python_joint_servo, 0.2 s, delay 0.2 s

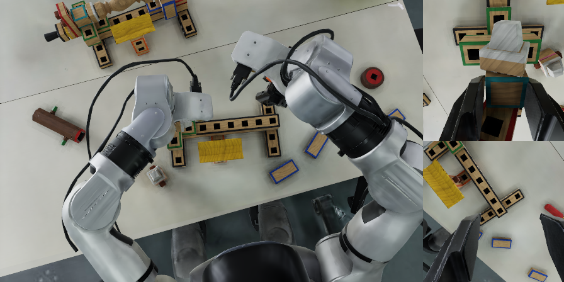R joints -149 -48 117 23 81 74 57, 313 -104 265, 23 16 -96, 76 -65 7, 50. L joints -116 43 -98 14 -29 42 -81, 317 82 148, -1 2 -100, -99 15 1, 31. Camera 146 32 834, 16 -4 -99, -22 -98 0
right.servo_j([-2.596, -0.829, 2.042, 0.394, 1.417, 1.298, 1.001])
right.gripper.move(0.050)
left.servo_j([-2.017, 0.750, -1.709, 0.243, -0.510, 0.731, -1.407])
left.gripper.move(0.031)

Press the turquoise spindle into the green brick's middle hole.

right.servo_j([-2.608, -0.825, 2.068, 0.395, 1.439, 1.282, 0.997])
right.gripper.move(0.051)
left.servo_j([-2.022, 0.718, -1.762, 0.264, -0.588, 0.742, -1.334])
left.gripper.move(0.000)
